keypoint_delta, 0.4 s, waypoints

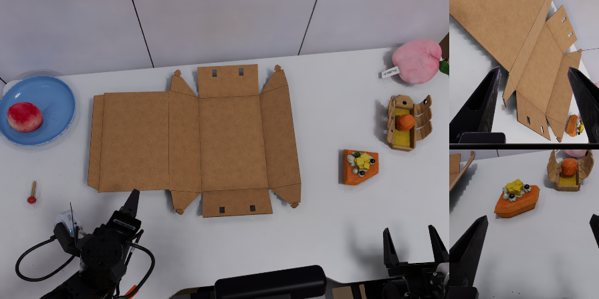R 377 762 98, -7 8 99, 99 11 6, 93. L -186 703 146, 9 50 86, 52 -76 39, 64. Camera 870, 0 94 34, 100 0 0

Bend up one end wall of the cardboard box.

L627526531474524495525508486
